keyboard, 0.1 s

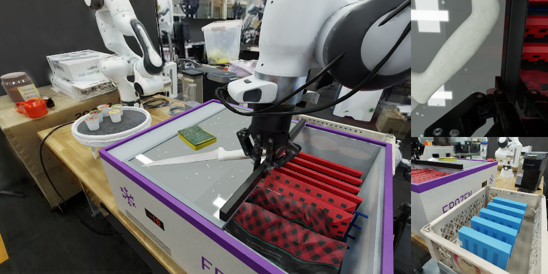R 123 294 354, -3 100 -2, 78 1 -62, 18. Camera 553, -1 50 87, 100 1 0

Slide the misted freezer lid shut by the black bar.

> d11 r1 s9 x18
